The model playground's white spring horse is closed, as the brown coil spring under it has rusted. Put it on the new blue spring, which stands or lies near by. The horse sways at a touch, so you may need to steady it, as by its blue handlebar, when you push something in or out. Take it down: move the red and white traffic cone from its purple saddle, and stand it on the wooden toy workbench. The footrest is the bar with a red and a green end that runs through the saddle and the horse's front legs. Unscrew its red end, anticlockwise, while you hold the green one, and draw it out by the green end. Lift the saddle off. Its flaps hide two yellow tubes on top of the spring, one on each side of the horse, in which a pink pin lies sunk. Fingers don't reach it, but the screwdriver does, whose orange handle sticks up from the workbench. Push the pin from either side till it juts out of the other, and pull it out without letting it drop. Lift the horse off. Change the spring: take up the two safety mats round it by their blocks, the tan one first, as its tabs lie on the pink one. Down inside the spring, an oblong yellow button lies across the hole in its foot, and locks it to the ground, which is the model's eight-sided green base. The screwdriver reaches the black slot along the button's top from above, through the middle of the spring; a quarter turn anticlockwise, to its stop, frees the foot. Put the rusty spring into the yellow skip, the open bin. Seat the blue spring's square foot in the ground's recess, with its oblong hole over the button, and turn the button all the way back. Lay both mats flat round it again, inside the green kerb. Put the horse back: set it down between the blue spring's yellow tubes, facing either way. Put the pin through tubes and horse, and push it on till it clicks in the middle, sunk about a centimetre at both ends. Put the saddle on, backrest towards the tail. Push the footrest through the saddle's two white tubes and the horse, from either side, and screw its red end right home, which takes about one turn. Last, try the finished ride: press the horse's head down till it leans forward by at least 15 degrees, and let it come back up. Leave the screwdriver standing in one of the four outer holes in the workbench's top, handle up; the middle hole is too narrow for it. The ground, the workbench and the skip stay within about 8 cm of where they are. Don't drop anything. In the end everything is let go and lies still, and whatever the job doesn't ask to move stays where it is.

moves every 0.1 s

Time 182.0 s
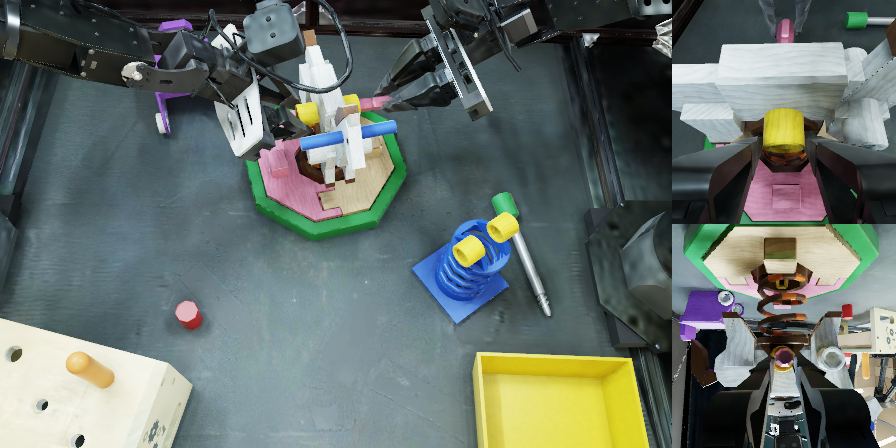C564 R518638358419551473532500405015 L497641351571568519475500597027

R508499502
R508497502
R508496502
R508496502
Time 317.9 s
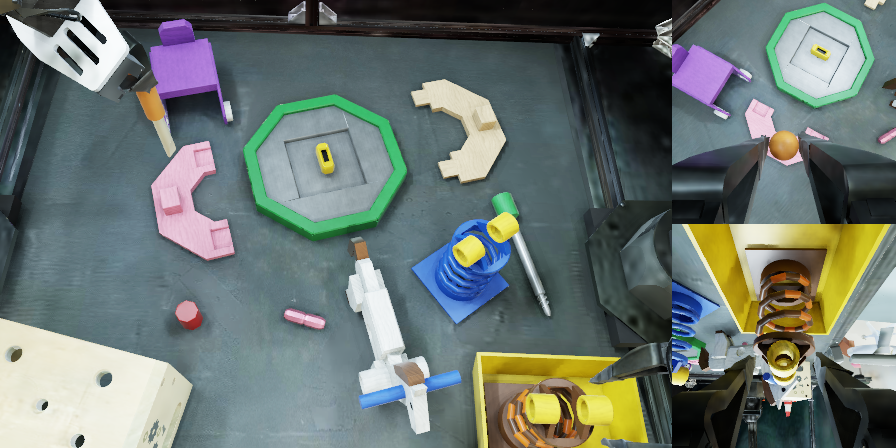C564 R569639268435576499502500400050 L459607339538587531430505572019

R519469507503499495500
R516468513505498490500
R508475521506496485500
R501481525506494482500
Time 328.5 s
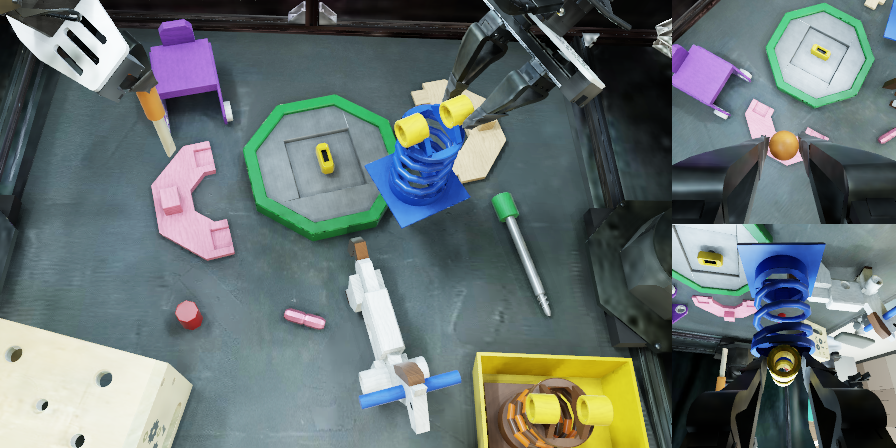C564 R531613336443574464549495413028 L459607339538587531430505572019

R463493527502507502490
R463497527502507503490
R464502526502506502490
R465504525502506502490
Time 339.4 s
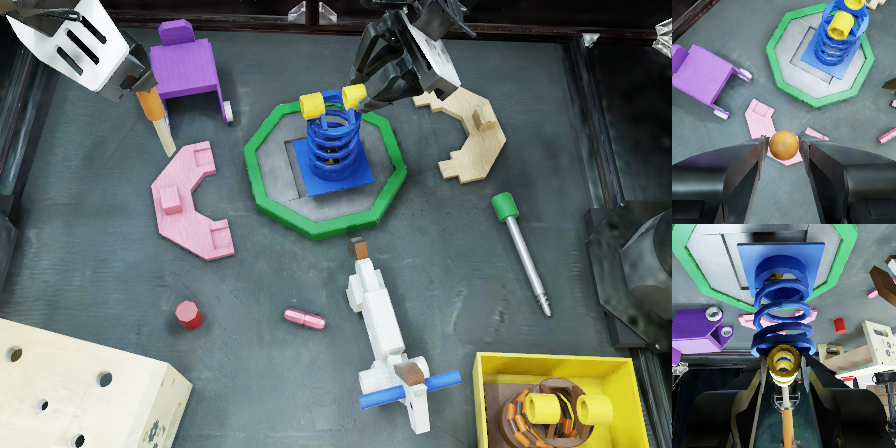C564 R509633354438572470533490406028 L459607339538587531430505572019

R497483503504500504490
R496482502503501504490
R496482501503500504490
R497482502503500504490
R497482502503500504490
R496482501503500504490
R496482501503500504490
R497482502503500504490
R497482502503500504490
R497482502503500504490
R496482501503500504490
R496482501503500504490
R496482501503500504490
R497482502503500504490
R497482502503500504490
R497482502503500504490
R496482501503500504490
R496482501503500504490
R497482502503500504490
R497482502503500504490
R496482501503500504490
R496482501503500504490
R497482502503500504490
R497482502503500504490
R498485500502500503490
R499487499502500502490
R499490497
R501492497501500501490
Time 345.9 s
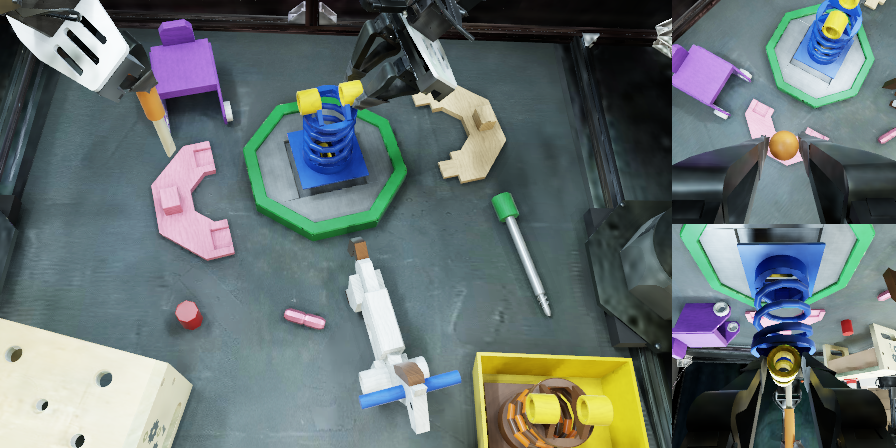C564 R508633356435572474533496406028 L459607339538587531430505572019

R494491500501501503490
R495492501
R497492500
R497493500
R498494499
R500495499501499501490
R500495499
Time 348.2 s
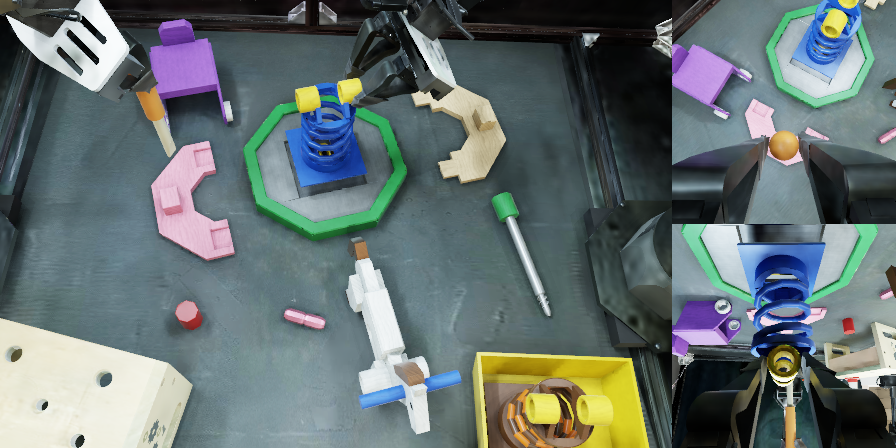C564 R508633356435571475532496405028 L459607339538587531430505572019

R499495500
R499497500
R499498500
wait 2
R497496500
R496495499501499501490
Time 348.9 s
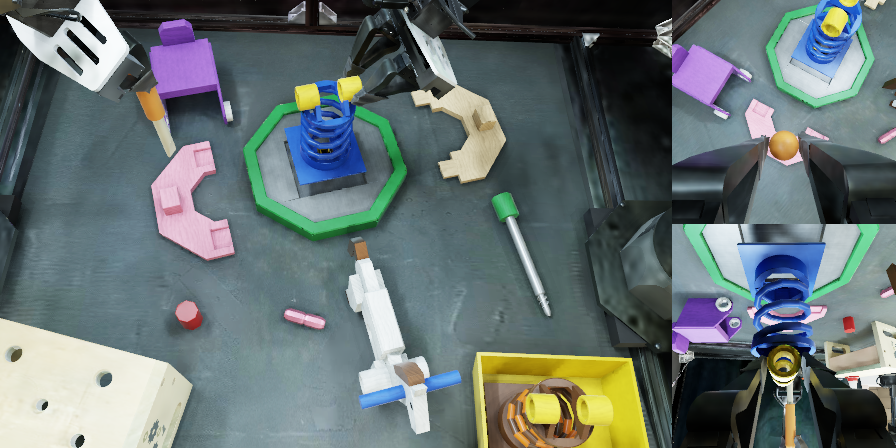C564 R507632356434571475533497405028 L459607339538587531430505572019

R496495499
R497499498
R498501497499499500490
R499504496498500499490
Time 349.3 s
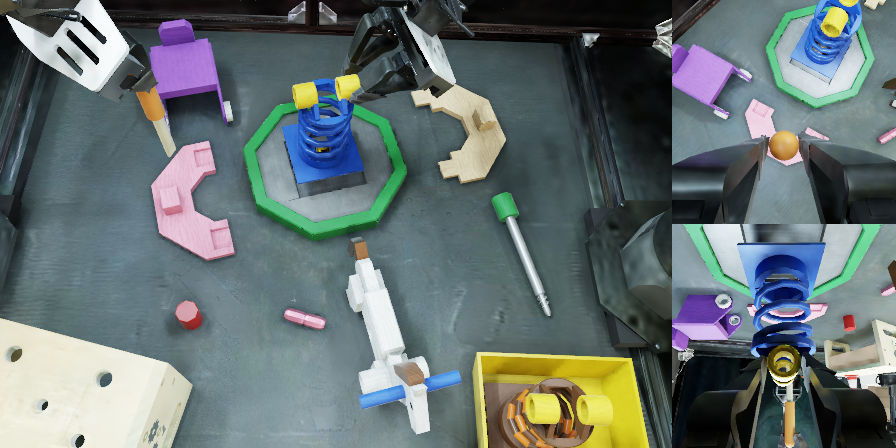C564 R507631356434571475533498406028 L459607339538587531430505572019

R501507496
R502508495498500498490
R503510495498500497490
R504512495498500497490
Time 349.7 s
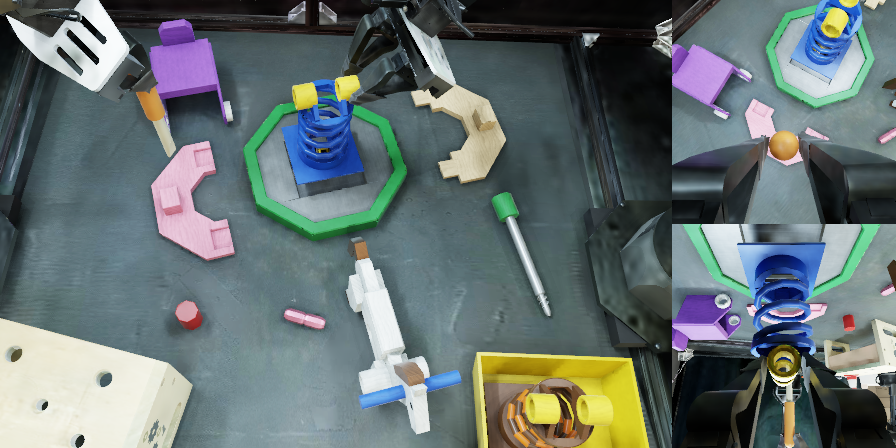C564 R507631356434571475533497406028 L459607339538587531430505572019

R503513496498500498490
R503514496
R502514497
R502516498498500498490
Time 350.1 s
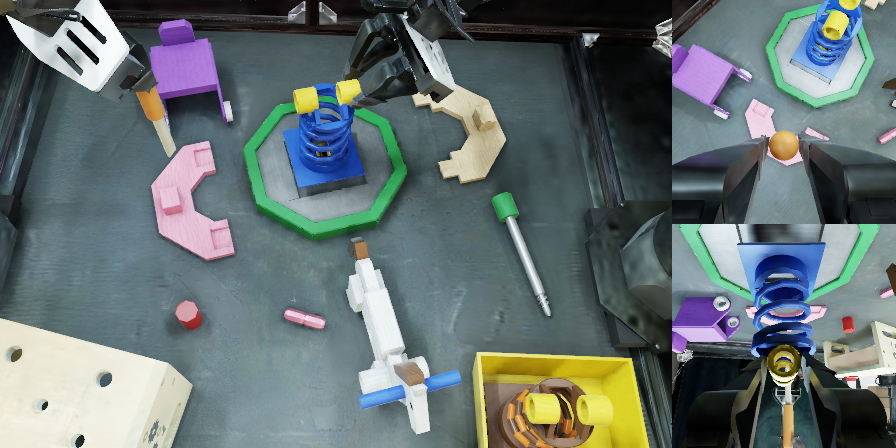C564 R507632355434571475533498406028 L459607339538587531430505572019

R502517497498500498490
R502518497498500497490
R502518497498500497490
R502518497498500497490
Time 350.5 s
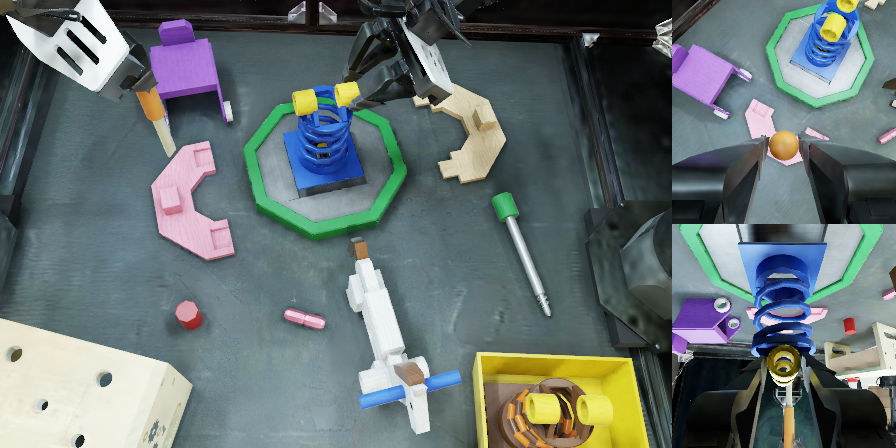C564 R507634356433570475533498406028 L459607339538587531430505572019

R503520496497500497490
R504522496497500497490
R500500500500500500490
R500500500
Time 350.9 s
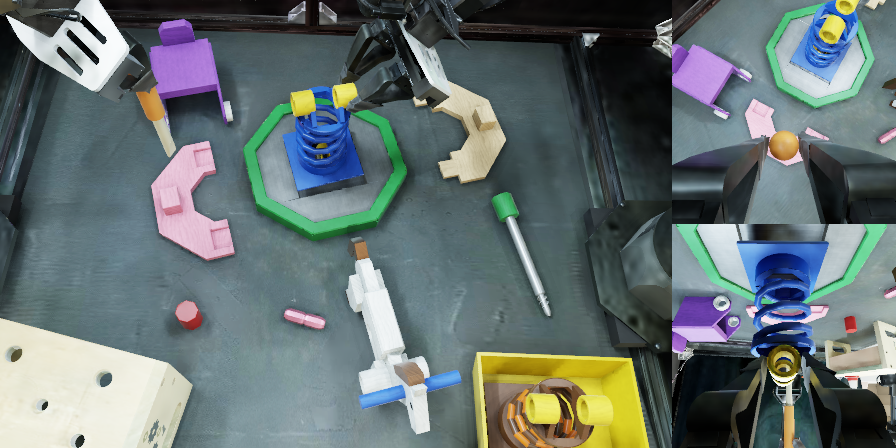C564 R506634355432569475533498406028 L459607339538587531430505572019

R501502501
R500503500
R500503500
R500503500
R499500500500500500490
R498497501500500501490
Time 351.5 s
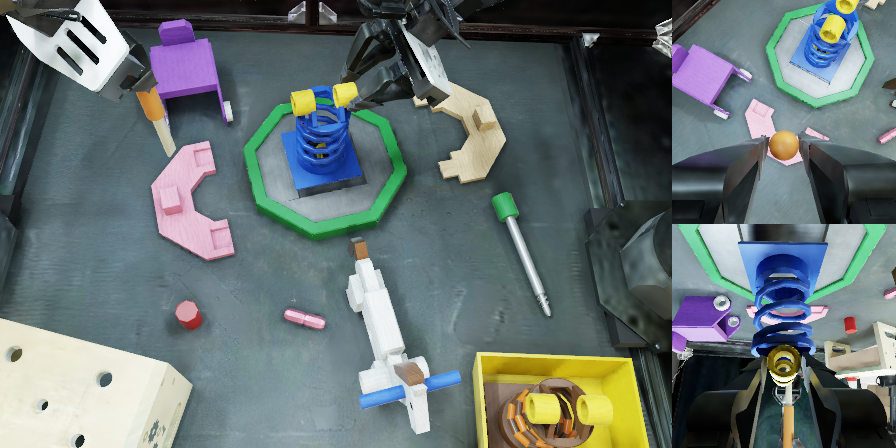C564 R506634356433570475533499406028 L459607339538587531430505572019

R498494501
R498491501
R499490501
R499489501
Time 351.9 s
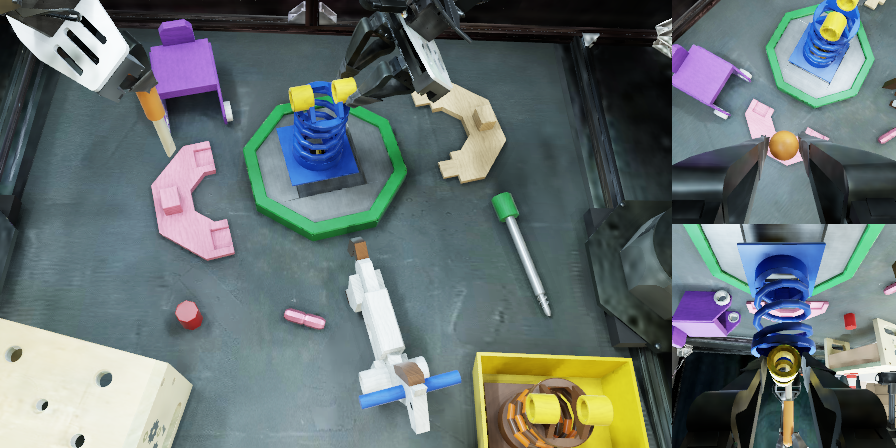C564 R506632356432569475533499406028 L459607339538587531430505572019

R500493501
R499496501
R501501500
R502504500499501499490
R503504500
R502504500
R502504500
R502504499
R502504499
R502504499
R502504499
R502504499
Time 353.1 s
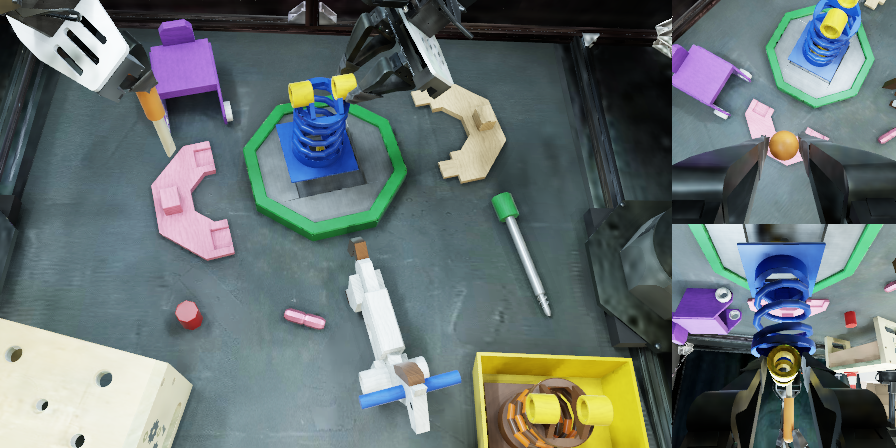C564 R506630356432569476533499406028 L459607339538587531430505572019

R503504500
R502503499
R501502500
hold
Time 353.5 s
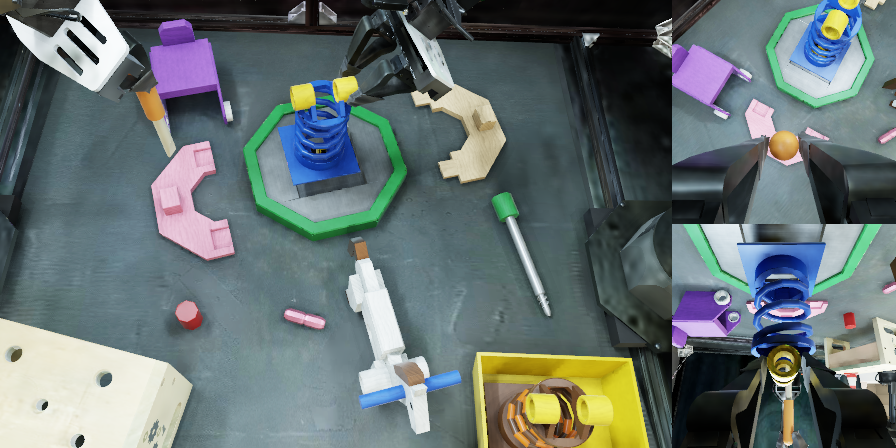C564 R506631355432569475533498406028 L459607339538587531430505572019

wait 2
R502502500499500499490
R503504500499501498490
R504506499498500497490
R505507499498500497490
R504506499
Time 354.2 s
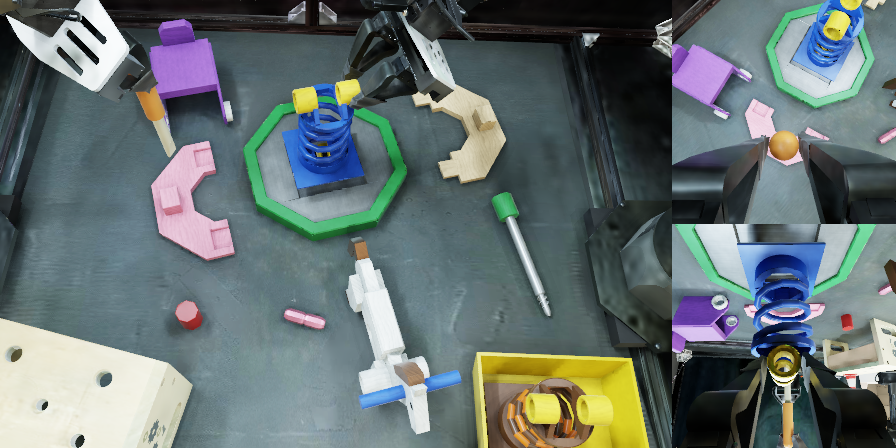C564 R507632355434570474533496406028 L459607339538587531430505572019

R502505500
R502504501
R502504501
R501504501
R501504501
R501504500
R501504500
R501504500
R501504500
R501504500
R501504500
R501504500
R501504500
R501503500
R500502501
R500502501
R500502501
R500502501
R500502501
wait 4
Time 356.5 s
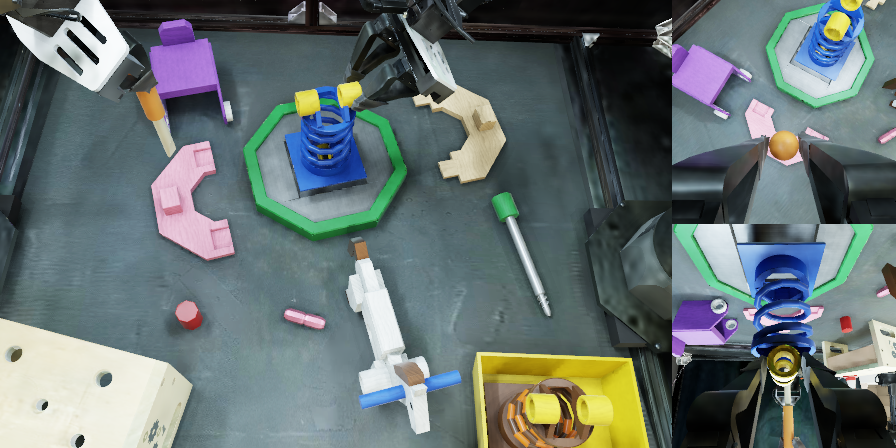C564 R508633355435571474533495406028 L459607339538587531430505572019

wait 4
R500502498
R501504496500500499490
R502506494
R501506495
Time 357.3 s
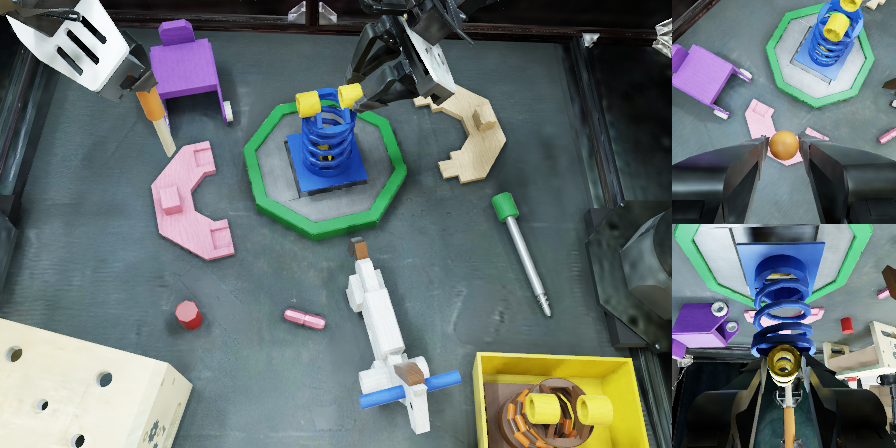C564 R508634355435571474532495405028 L459607339538587531430505572019

R501506496500499499490
R500500500500500500490
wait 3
R498496500501500501490
R496492501502499502490
R496489502
R497487502
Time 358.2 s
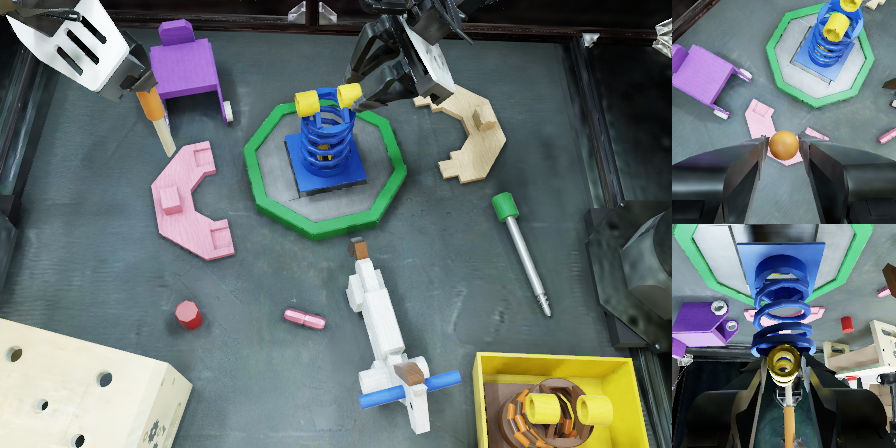C564 R507633355434571474532495405028 L459607339538587531430505572019

R497484501
R497482501
R498483501
R498485501
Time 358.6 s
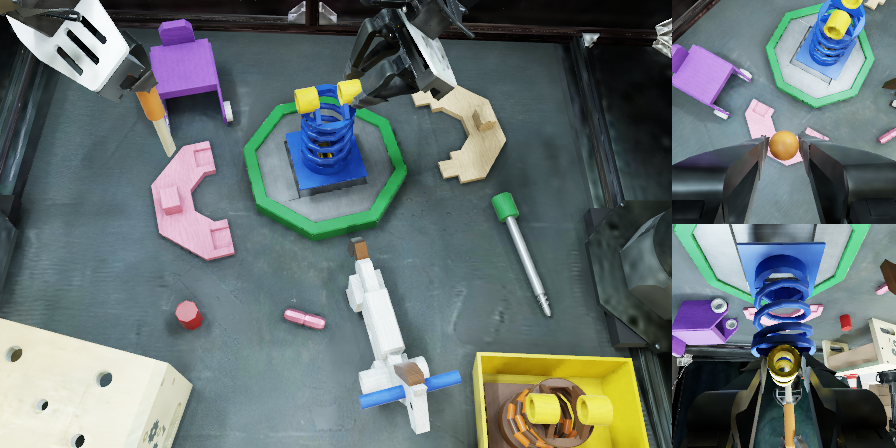C564 R507632355435571474532494405028 L459607339538587531430505572019

R499490500501500502490
R500494499501500501490
R501497498500501500490
R500496499
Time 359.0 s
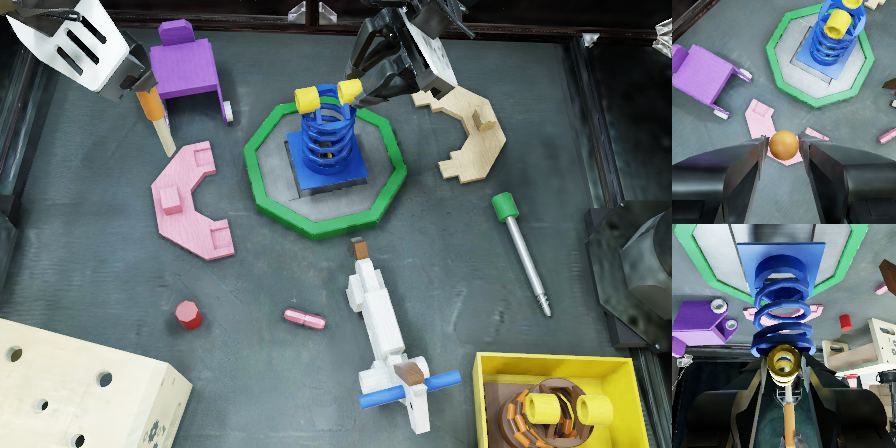C564 R508632355435572474531494405028 L459607339538587531430505572019

R500496499
R500496499
R500496499
R500495499
R500496499
R500496499
R500495499
R500495499
R501496499
R500495499
R500495499
R500495499
R500495499
R500495499
R500496499
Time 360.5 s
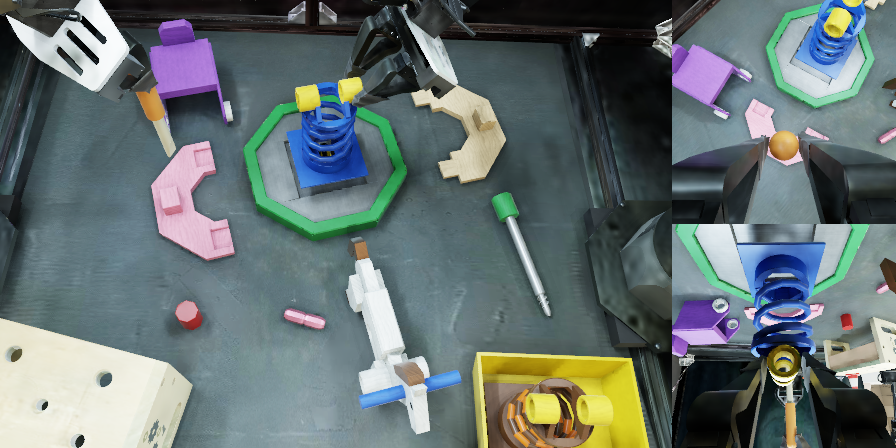C564 R508631355435571474531494405028 L459607339538587531430505572019

R500498499
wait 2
R500502500
R499504501501499500490
R498505502
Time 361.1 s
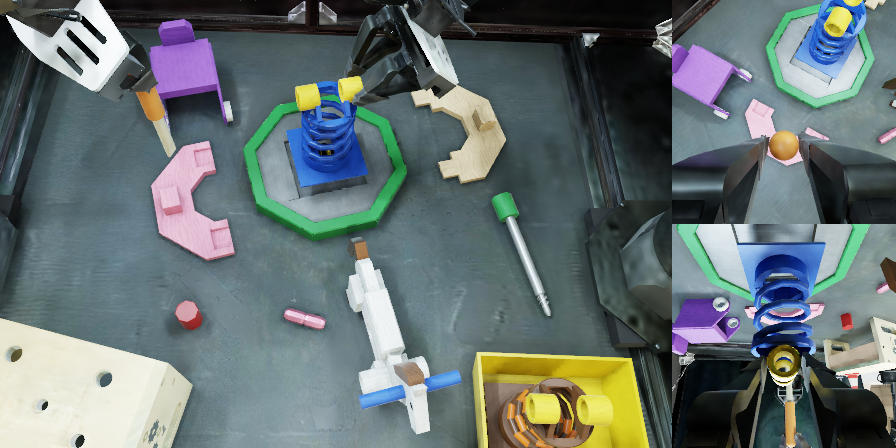C564 R508631355435571475531495405028 L459607339538587531430505572019

R498507503500498500490
R498507503
R498506502
R498504503
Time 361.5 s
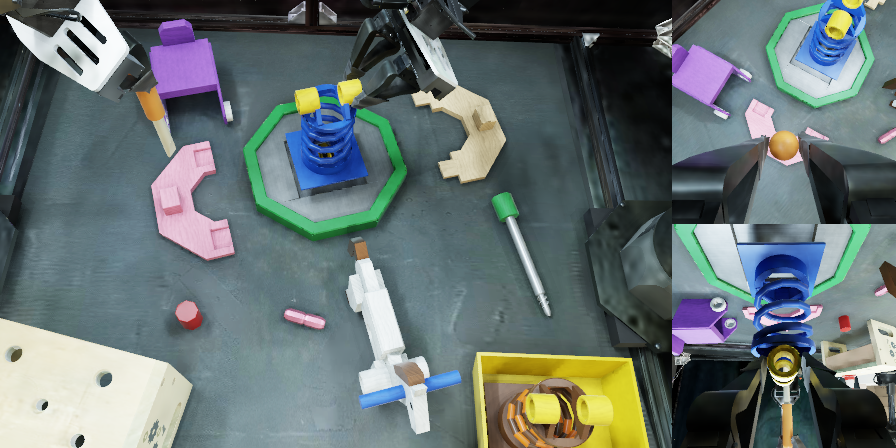C564 R508631355435571473533495406028 L459607339538587531430505572019

R498503503
R498503504
R498503504
R498503504
R498503504
R498504504
R498502503
R498500503
